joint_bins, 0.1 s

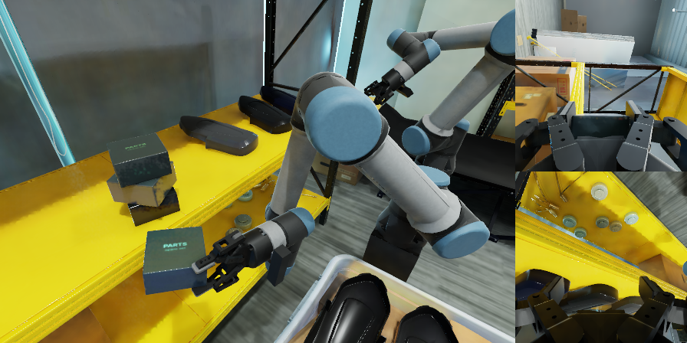R joints -207 -112 125 58 49 -61, 304 -70 867, 53 47 -70, -67 74 0, 85. L joints -140 -41 120 -268 -51 -88, 248 839 791, 17 98 12, -9 -11 99, 58. Camera -26 1004 1231, 53 -64 -55, -77 -64 0

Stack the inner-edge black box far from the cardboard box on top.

128 128 128 128 128 128 255 127 113 128 142 125 126 53
